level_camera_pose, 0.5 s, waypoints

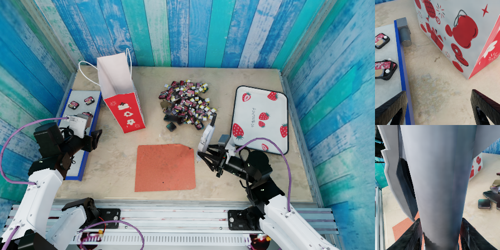R 64 646 249, -87 11 48, 49 23 84, 32. L -358 700 352, 20 57 80, 96 5 -28, 61. Camera 839, 1 88 47, 100 -2 0
R516662312413511548549523584032 L411675338520557580596505472061

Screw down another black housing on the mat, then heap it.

R516662312413510548549523584000 L391672359520546586597505475062
